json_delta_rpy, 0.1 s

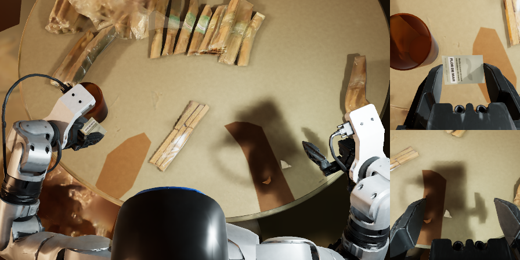R 239 -273 188, 71 33 -62, 39 -92 -4, 84. L 288 209 114, 41 -41 -81, -68 -73 3, 50. Camera 2 -9 850, 36 -1 -93, -1 -100 1

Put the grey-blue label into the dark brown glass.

{"left": {"position": {"x": 7.3, "y": 3.2, "z": -0.8}, "rotation": {"roll": 0.1, "pitch": 0.2, "yaw": 2.0}, "grip": 0.53}}
